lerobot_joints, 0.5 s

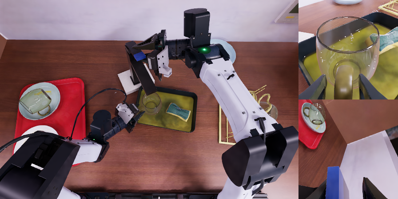R joints 14 120 108 -20 -68 -94, 463 41 301, 6 98 -20, 44 15 88, 29. L joints -20 109 25 62 28 12, 348 44 70, 62 -71 -32, -76 -65 -2, 36. Camera 149 -1 707, 36 1 -93, 2 -100 0
{"right_j1.pos": 14.1, "right_j2.pos": 120.1, "right_j3.pos": 108.5, "right_j4.pos": -19.7, "right_j5.pos": -68.3, "right_j6.pos": -93.9, "right_grip.pos": 30, "left_j1.pos": -19.7, "left_j2.pos": 108.5, "left_j3.pos": 24.8, "left_j4.pos": 62.1, "left_j5.pos": 27.9, "left_j6.pos": 12.1, "left_grip.pos": 37}

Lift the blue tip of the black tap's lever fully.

{"right_j1.pos": 14.8, "right_j2.pos": 128.1, "right_j3.pos": 130.5, "right_j4.pos": -40.5, "right_j5.pos": -66.1, "right_j6.pos": -89.2, "right_grip.pos": 29, "left_j1.pos": -19.5, "left_j2.pos": 108.7, "left_j3.pos": 24.4, "left_j4.pos": 61.7, "left_j5.pos": 28.3, "left_j6.pos": 12.4, "left_grip.pos": 38}
